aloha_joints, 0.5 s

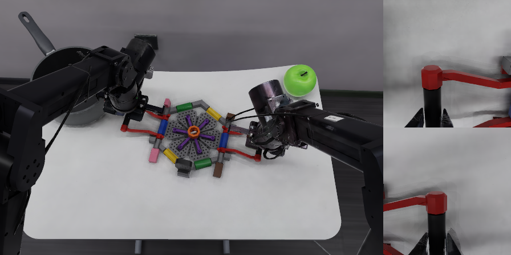R joints 21 108 59 -26 5 33, 349 -188 44, 24 1 -97, -23 -97 -7, 13. L joints -26 130 98 -50 -8 -11, 424 125 47, 13 6 -99, -23 -97 -9, 14. Camera 19 -13 841, 42 -2 -91, 0 -100 2
[-0.448, 2.262, 1.715, -0.880, -0.148, -0.196, 0.15, 0.363, 1.887, 1.037, -0.460, 0.085, 0.583, 0.15]

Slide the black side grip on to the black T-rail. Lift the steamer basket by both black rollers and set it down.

[-0.454, 2.310, 1.693, -0.823, -0.196, -0.190, 0.00, 0.368, 1.954, 1.022, -0.416, 0.131, 0.581, 0.00]
